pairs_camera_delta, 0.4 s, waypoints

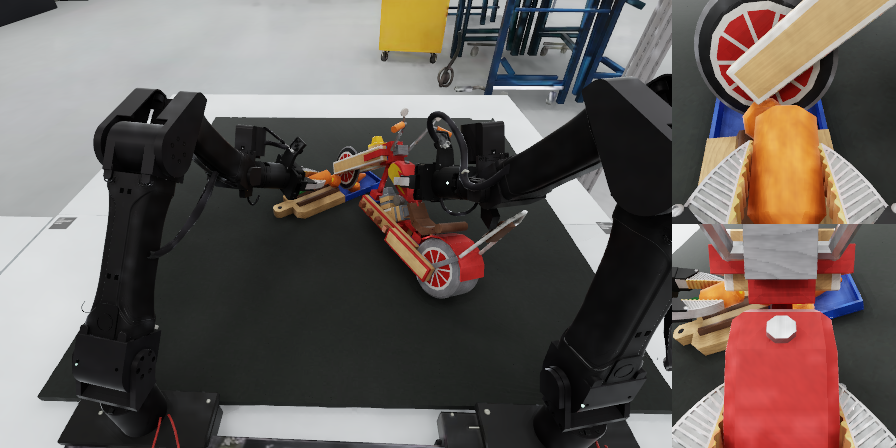R 149 -88 745, -54 -13 83, 84 -6 54, 42. L -50 -109 876, 79 -2 61, 50 60 -62, 32. Camera 566, -1 -75 -66

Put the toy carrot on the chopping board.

R: position x=-11 y=+27 z=+2 rotation rx=-4.4 ry=-3.1 rz=-3.2 grip=-42 | L: position x=-28 y=+10 z=-2 rotation rx=-4.4 ry=-3.7 rz=+0.3 grip=-32
